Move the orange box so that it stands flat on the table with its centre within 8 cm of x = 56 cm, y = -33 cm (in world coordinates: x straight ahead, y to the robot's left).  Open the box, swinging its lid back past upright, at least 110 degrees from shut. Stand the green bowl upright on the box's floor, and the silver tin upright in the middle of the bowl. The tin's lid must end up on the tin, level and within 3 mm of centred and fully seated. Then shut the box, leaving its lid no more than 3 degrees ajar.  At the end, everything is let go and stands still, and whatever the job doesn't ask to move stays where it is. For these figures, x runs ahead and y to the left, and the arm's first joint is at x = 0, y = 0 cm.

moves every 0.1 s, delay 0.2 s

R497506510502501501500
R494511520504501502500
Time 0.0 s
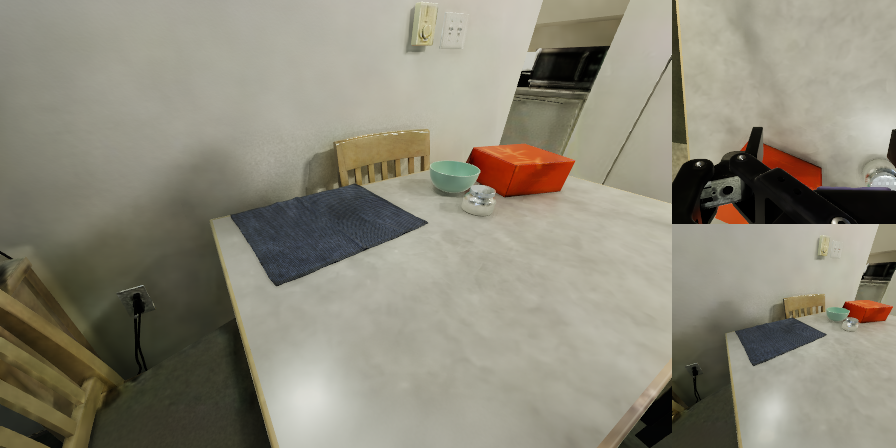C532 R667499380513599505415514449088e676421259

R488522539507503504500
R484531553509505506500
R480539565510506508500
R479544573510507509500
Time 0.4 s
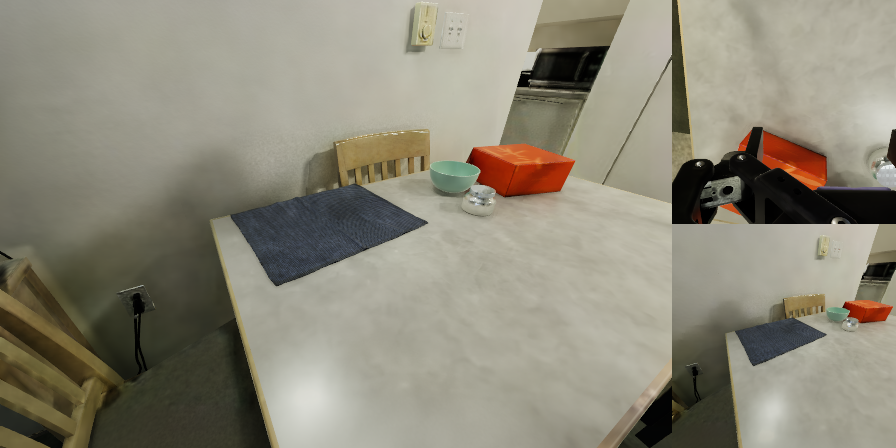C532 R664503389511599512415516450088e674421264

R478544577511507509500
R477542581512507509500
R476541583512507508500
R476540584512507508500
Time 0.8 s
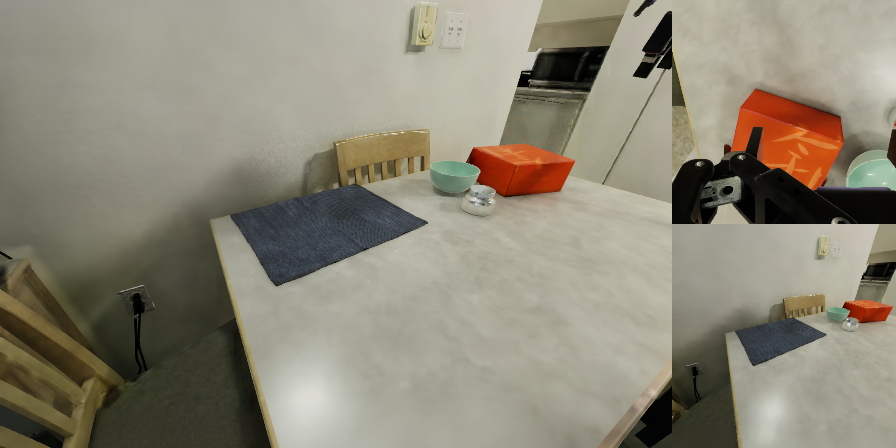C532 R658516409503597524411513457088e668422279

R477540585512507508500
R478540586512506508500
R477541587513505507500
R477542588513505507500
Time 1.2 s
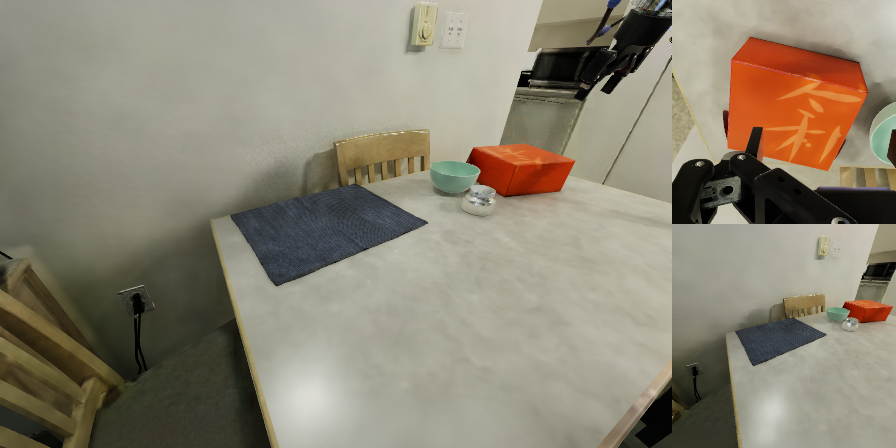C532 R652527428497594535407511465088e662427295

R478543588513505508500
R480543589513505508500
R481543590514505508500
R481542591514505508500
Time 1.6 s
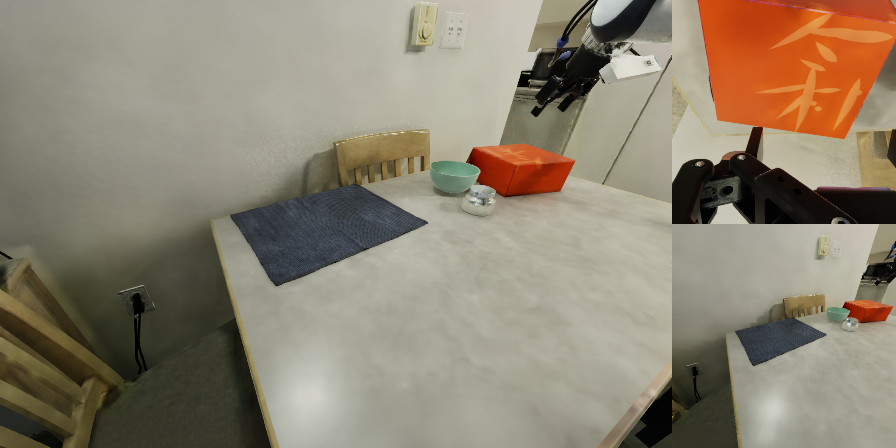C532 R644539450493588547404508472088e655438314

R481540587514504508500
R481537583513504508500
R485529570511503508500
R489521558509503507500
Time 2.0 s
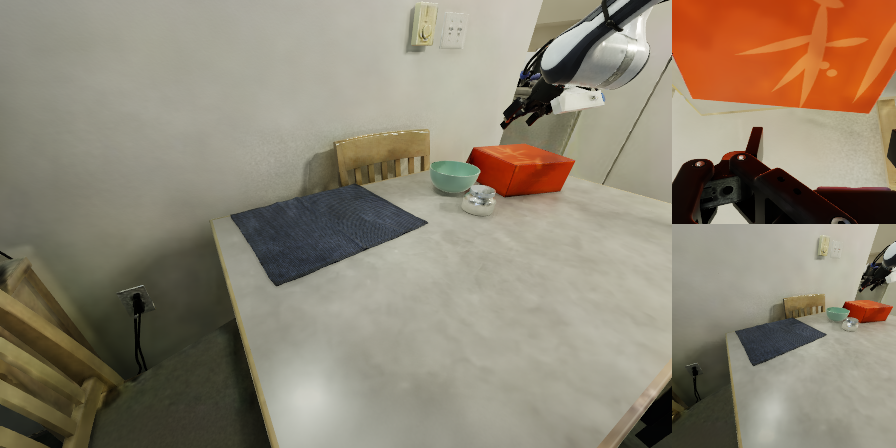C532 R638552471490581558403505477088e652455330

R494510541507503506500
R497502528505502504500
R498497518503501503500
R499496512502501503500
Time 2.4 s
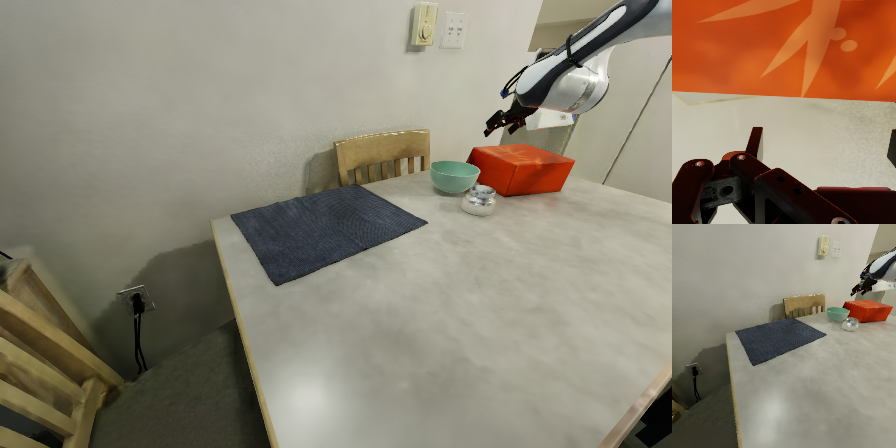C532 R635560485488576564402502479088e652471339

R499496509501501503500
R500498507
R500500506
R500502503
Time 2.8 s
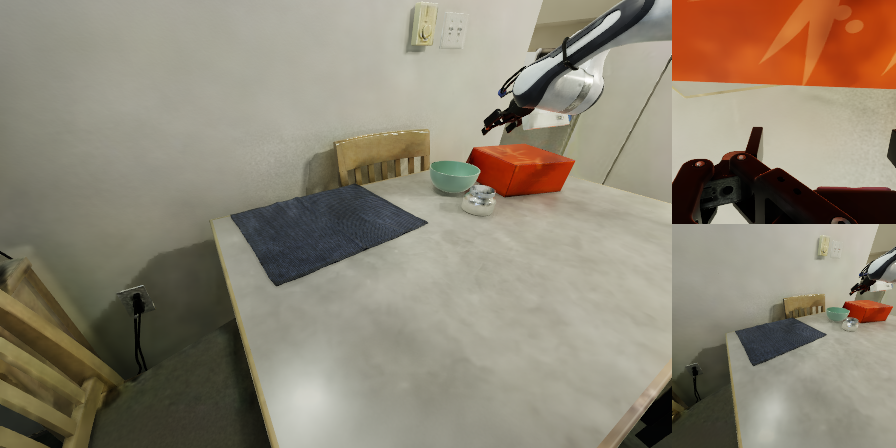C532 R635559487488575565402501480088e652473340

R500502501
hold
hold
hold
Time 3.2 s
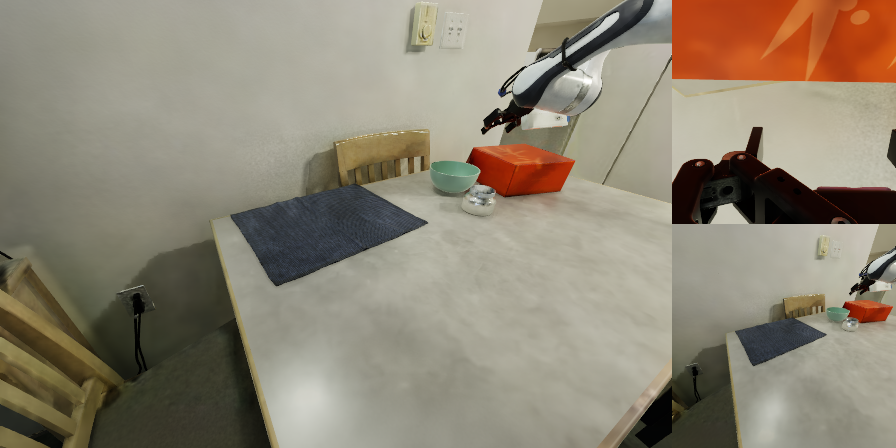C532 R635559488487574566402500481088e652474341

hold
hold
hold
R498509507
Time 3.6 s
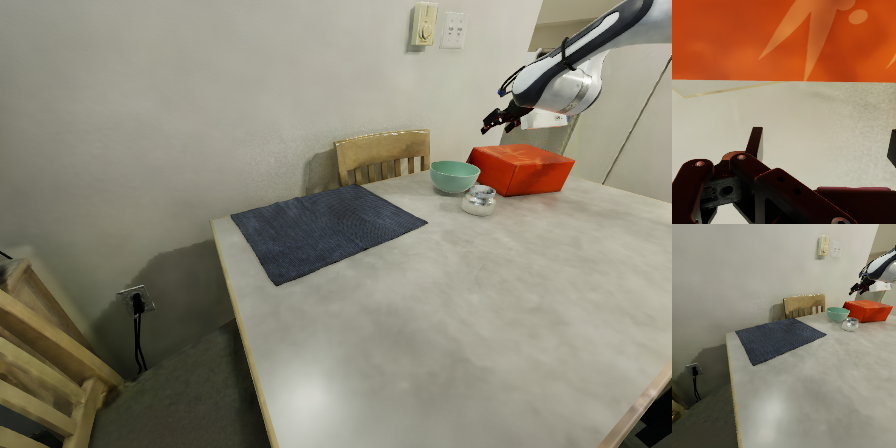C532 R635559488487574566402500481088e652475341

R497519514
R496529522
R496536528
R498537525
R499534521503501499500
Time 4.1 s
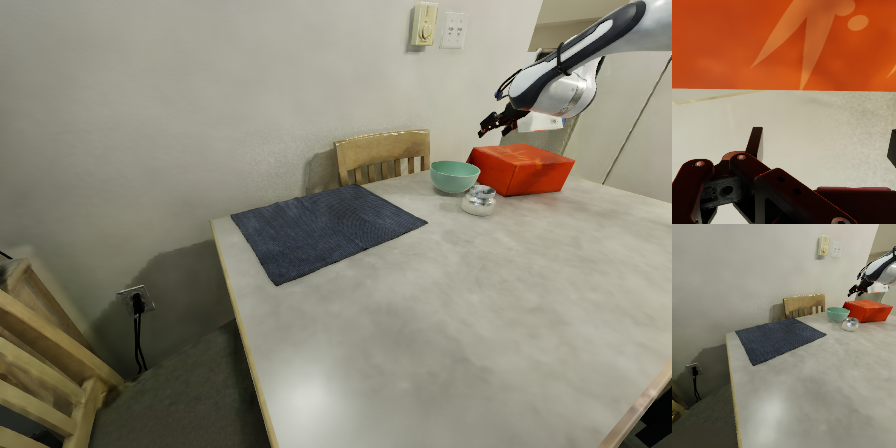C532 R633563490486576564402499479088e652480342

R501523506502501499500
R503512493500500498500
R507502476497498498500
R509500461494495497500
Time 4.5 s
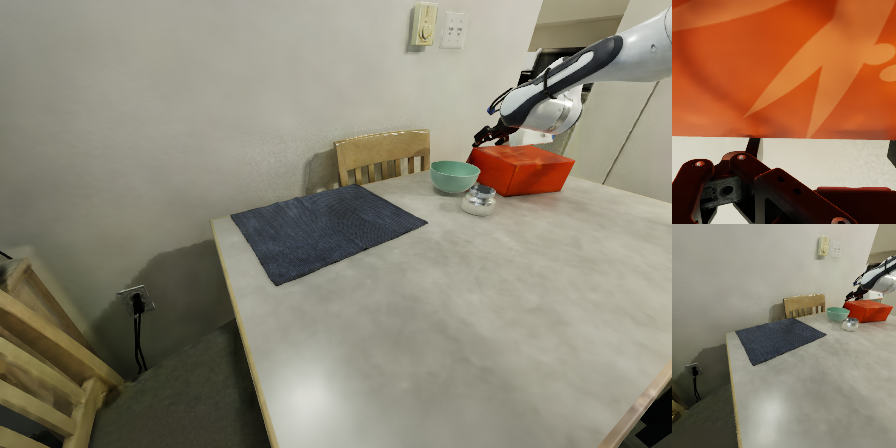C532 R633574494486576564402499479088e653491345

R513501446491493496500
R515501437488491496500
R516500431487491495500
R517499427487491494500
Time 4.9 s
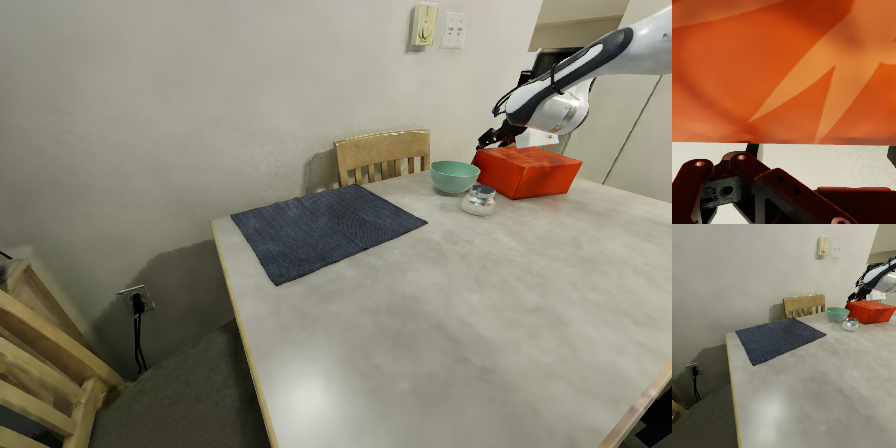C532 R635575488484578560403499475088e655484344

R518499425486490494500
R519499424486490494500
R522500424486490493500
R524500425487490493500
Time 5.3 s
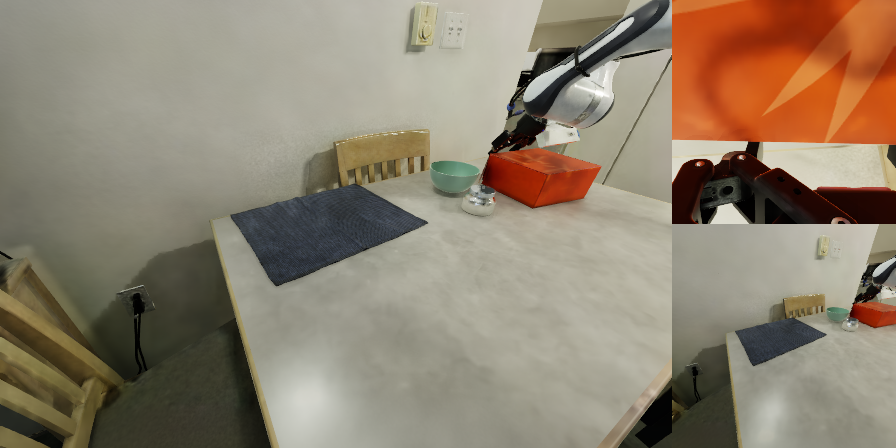C532 R640576472481585549406499466088e659469340

R526500426487490493500
R527499427487490493500
R527498430488491492500
R527497434489491492500
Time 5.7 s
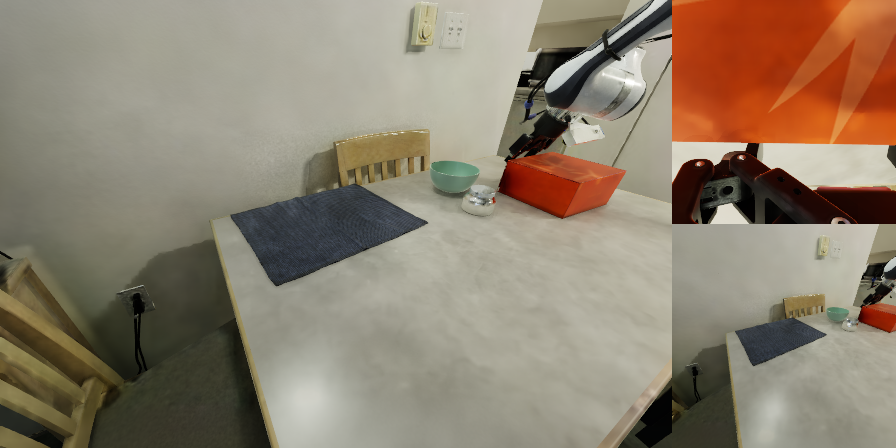C532 R645576458481591538409499458088e663460335

R525497441491493493500
R525497446492494494500
R520497459494496495500
R515497470496497495500
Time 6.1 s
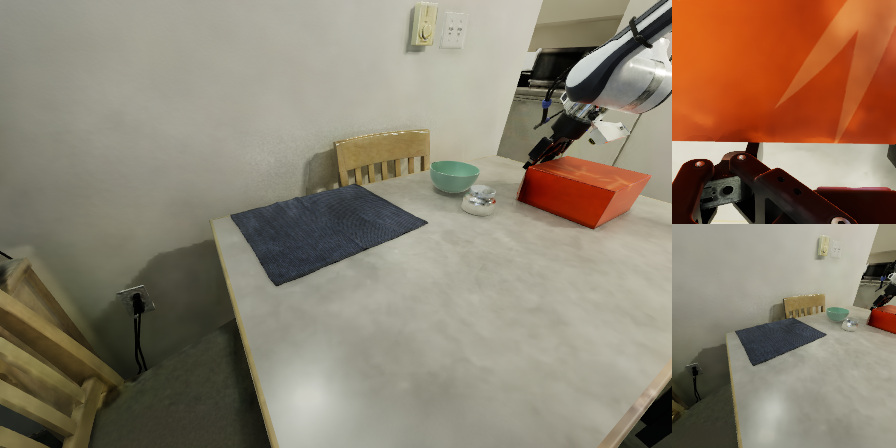C532 R650577444483594528413498451088e665452330

R506490487498498496500
R499484499499499496500
R494467497497496494471
R489452493496493491471
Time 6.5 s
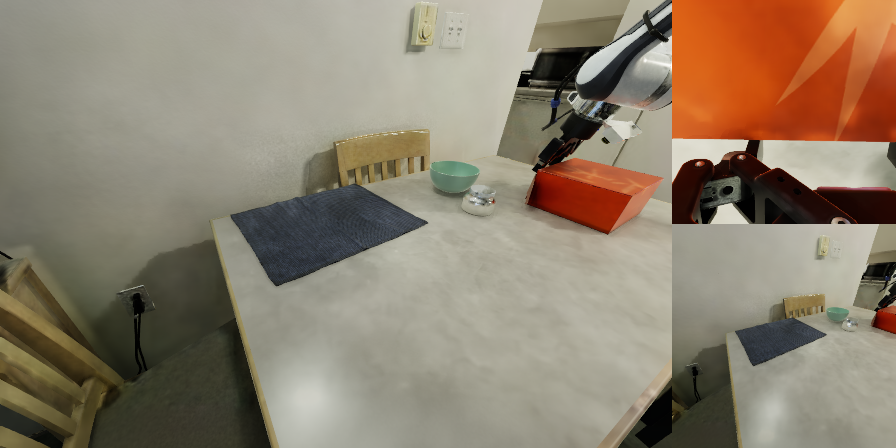C532 R652576439483596524414498449088e666449328

R480458477492485483474
R473469463490478476484
R467484453488473471493
R466495451487471469500
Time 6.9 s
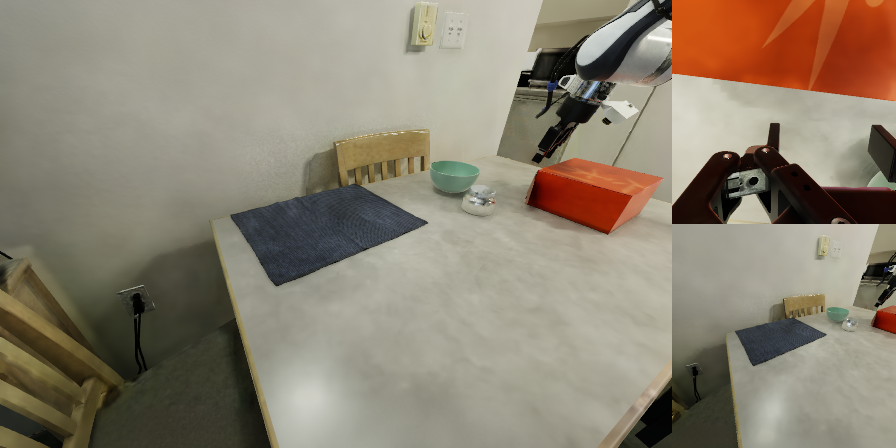C532 R645565436491598516424503435059e661445324

R472504455488470469500
R480508462488470469500
R492517473489470469500
R500526483489469469500
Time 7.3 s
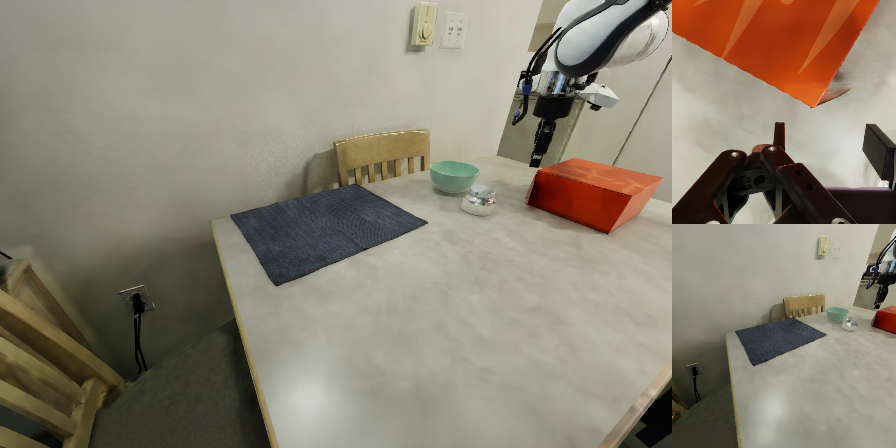C532 R633565423512599503449509414059e652443320

R507537494489469470500
R511544501490469471500
R512540507492474476500
R512532510494479480500
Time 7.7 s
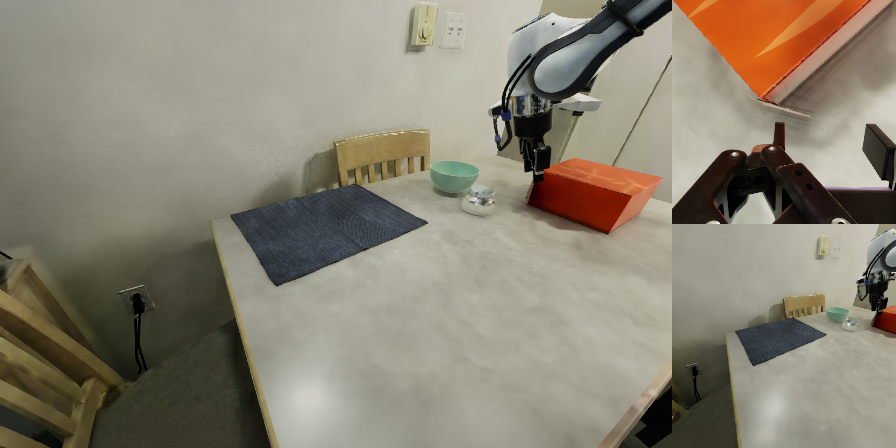C532 R629572414539592499482506402059e644448321

R510517512498487486500
R508504512501493491500
R507496511502496494500
R506493510503497496500
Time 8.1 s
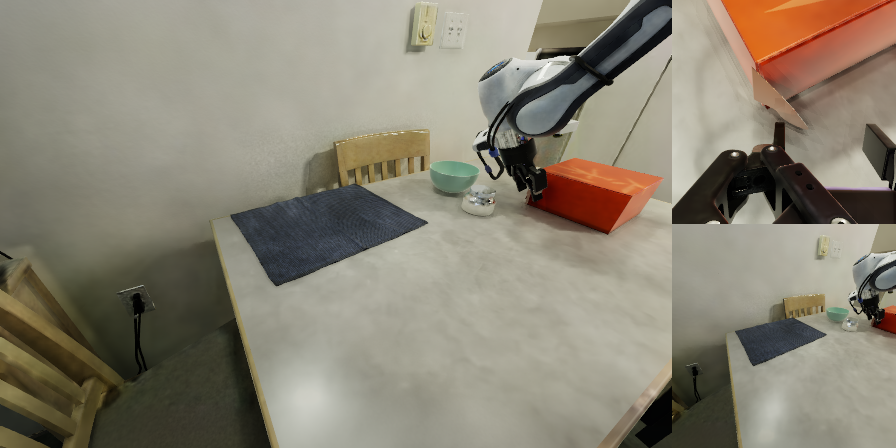C532 R631583413554584500502499400059e637456326

R506493508503498496500
R506495507503498496500
R504497504503499497500
R502498502502500498500
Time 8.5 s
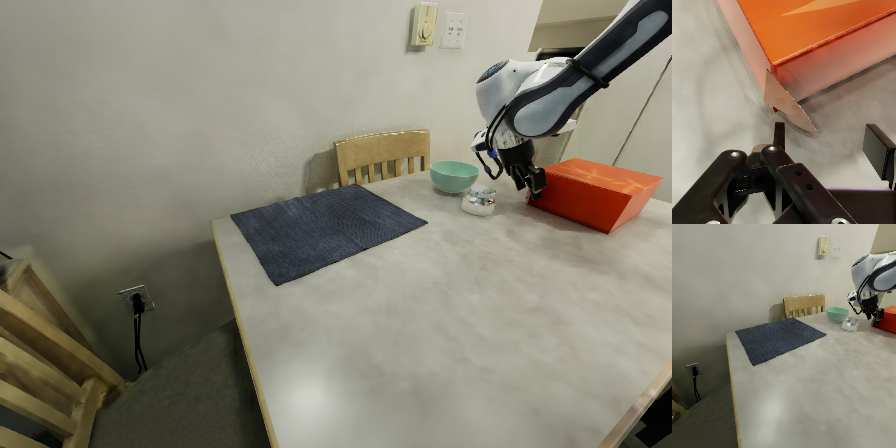C532 R632582416556583502505499400059e636457326

hold
hold
hold
hold
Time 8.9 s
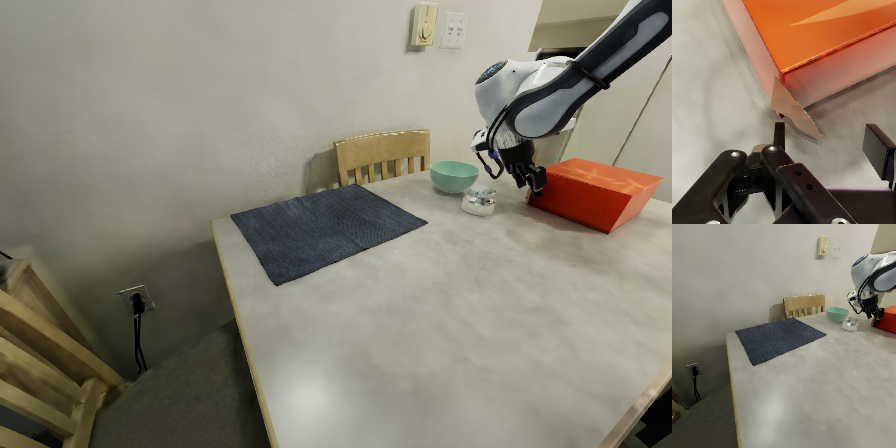C532 R632582416557582503506500400059e636457326

hold
hold
hold
hold
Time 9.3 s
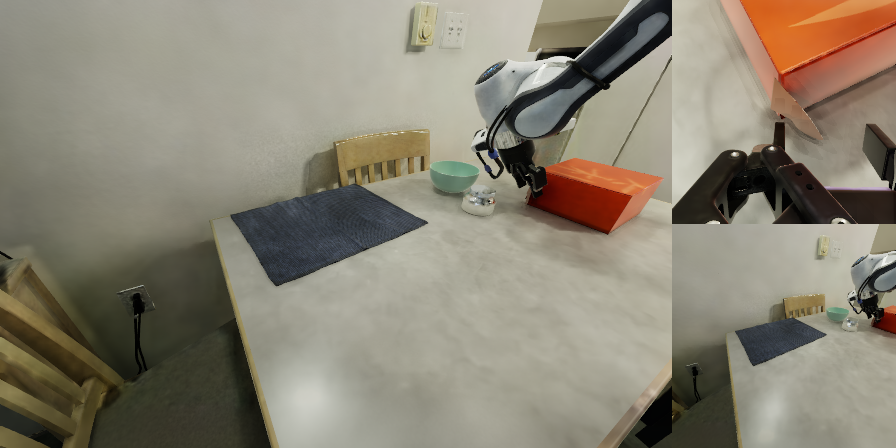C532 R632582416557582504505501400059e636458326

R504509506
R507516512
R510525520
R511531527500501501500
R508530531
R506526533
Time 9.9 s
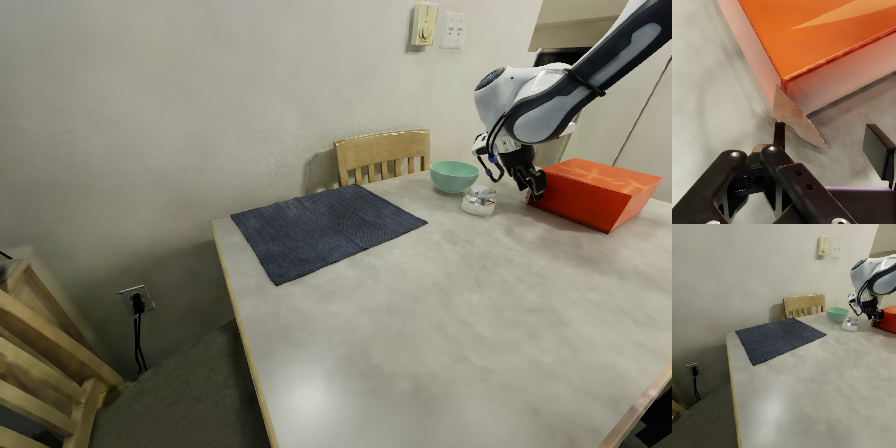C532 R635586418559581502503501400059e635461328

R502518534
R498510533500498503500
R497505532500498503500
R497503530499499502500
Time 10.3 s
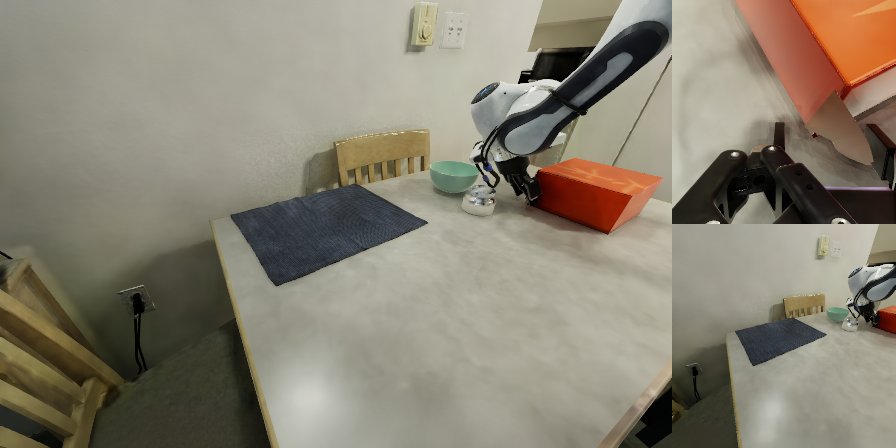C532 R638591424559580503502502400059e635468332

R497503529
R498504528498499502500
R497505528497499503500
R498505527497500503500
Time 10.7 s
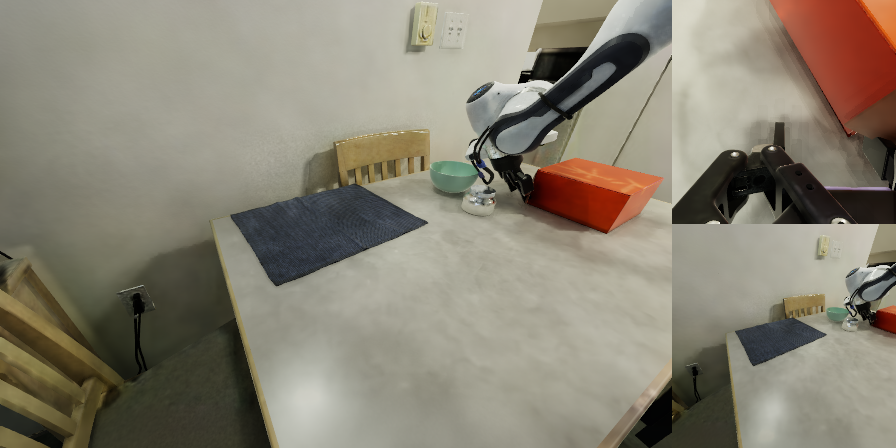C532 R638591432560580505503503400059e635473335

R498503527498500504500
R497503526499500504500
R499501521503500502500
R502499517508501501500
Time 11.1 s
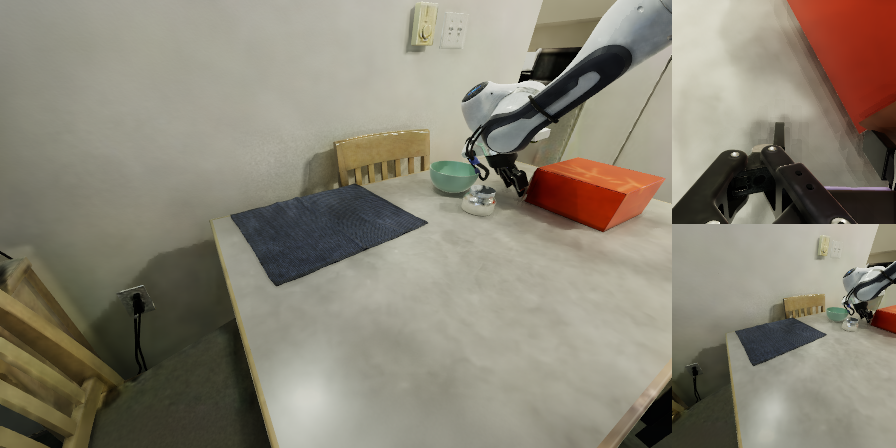C532 R638591440560580506504504400059e636479337

R502494513514501499476
R501488512519500497476
R498487506518500496480
R497485499515500497490
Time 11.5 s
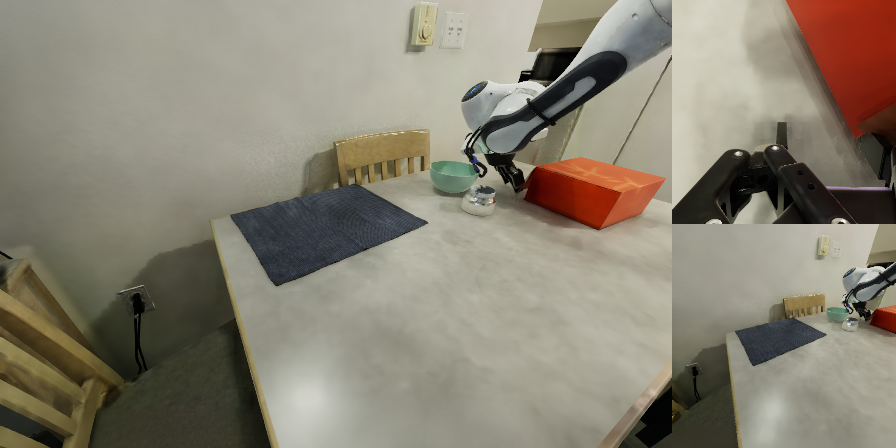C532 R639590444562578512502513401051e635481337

R497487496509500499500
R499490495505499501500
R501493496502499502500
R502495496
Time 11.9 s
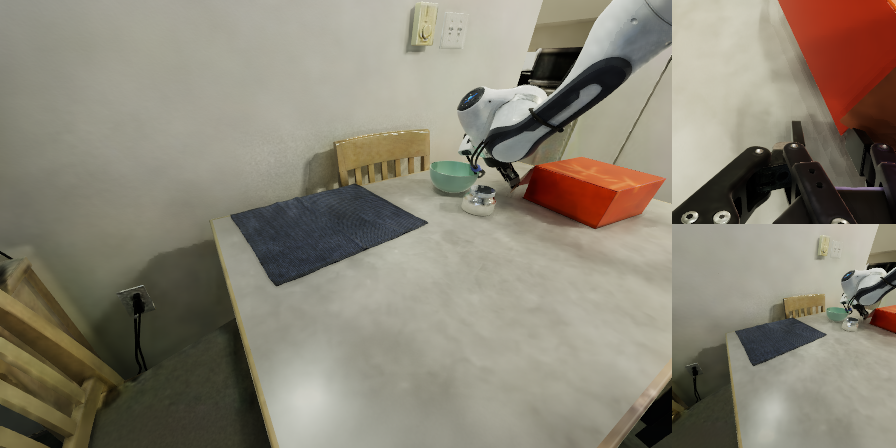C532 R638587446566572522503527404035e631479335

R502496497
R501497497
R501497497
R500497497
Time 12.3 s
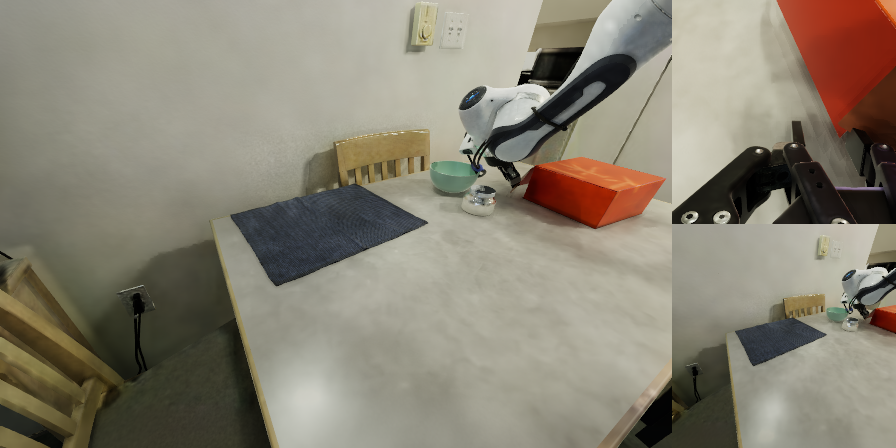C532 R638586446565572523503528404035e631477334

R500498498
hold
hold
R499502501
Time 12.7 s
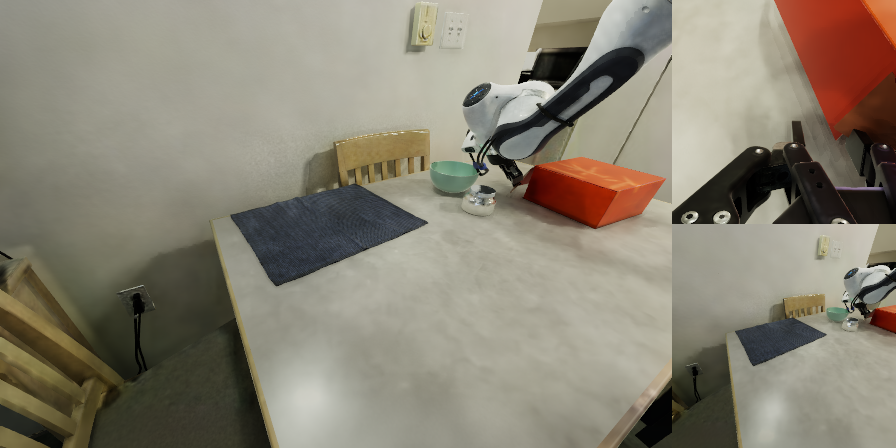C532 R638585445564573524504528404035e631475333

R499502501
R499502501
R499502501
R499502501
R499502501
R499502501
R499502502
R500501502
R500501502
R500501502
R500501502
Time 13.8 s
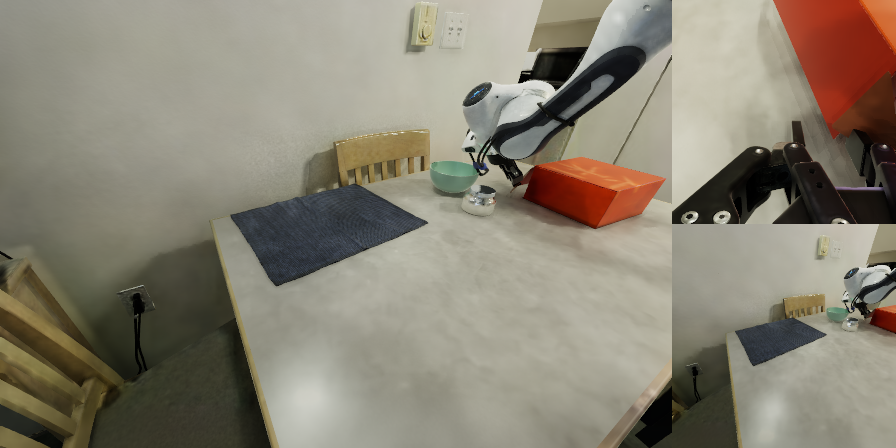C532 R638586444564573524504528404035e631475333

R500501502
R500501502
R500500502
R500500502
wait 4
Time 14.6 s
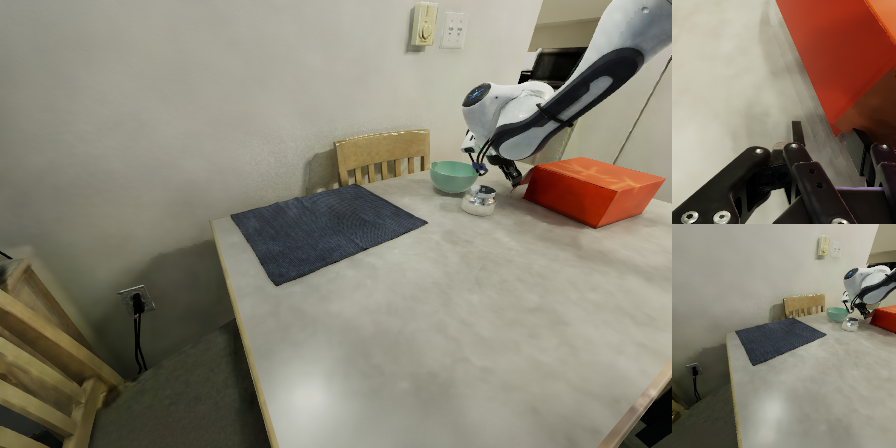C532 R638586445564573524504528404035e631475333

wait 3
R504490500503502500500
R508481501507504499500
R510466501512509499500
R511453500516513499500
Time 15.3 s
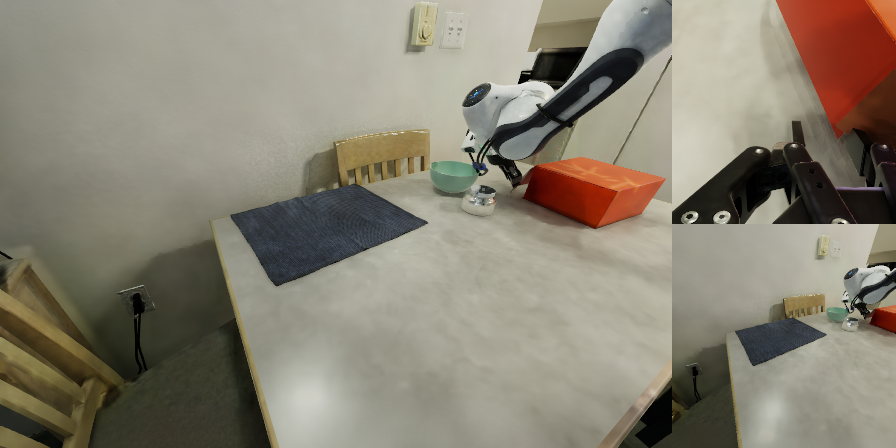C532 R638585446564573524503530405035e631475333

R510440495520516500500
R509432489522519500500
R513420478529524501500
R517410469534528501500
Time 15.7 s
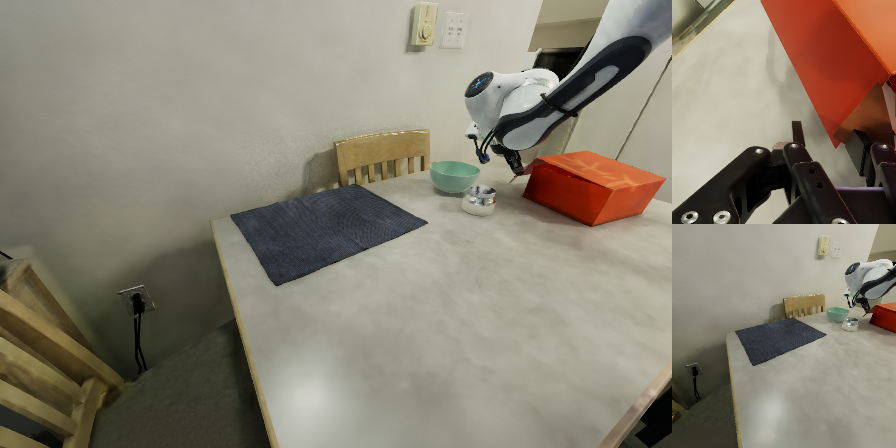C532 R641575449567568528491545411035e631471331

R521405456540531503500
R524404445543531505500
R528411431541531507500
R531419420538530509500
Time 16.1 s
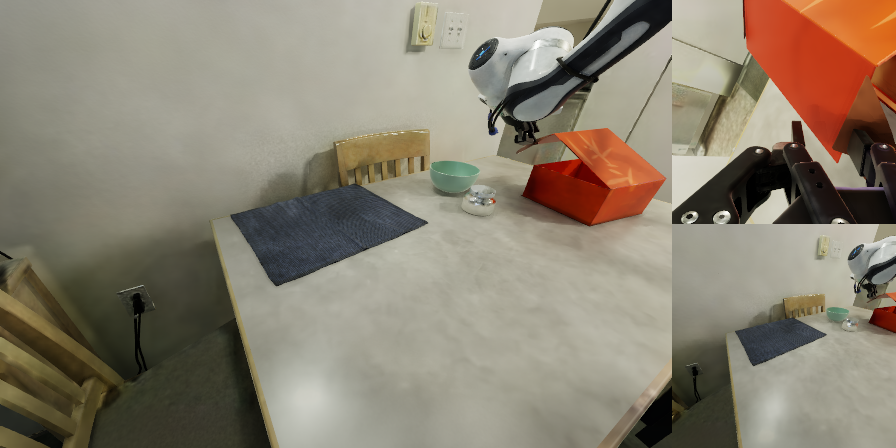C532 R645545445577556532467577446035e629457320

R533432407535533509500
R535443399533536509500
R535458392530539507500
R535469389528541506500
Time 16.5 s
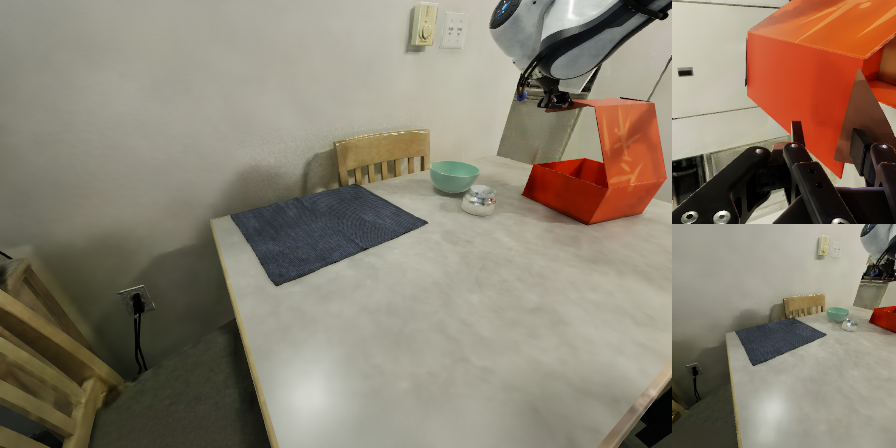C532 R652523429583548528453588490035e631443307

R536484388524541505509
R536496386521541505509
R537512386517539507507
R537524386514538508500
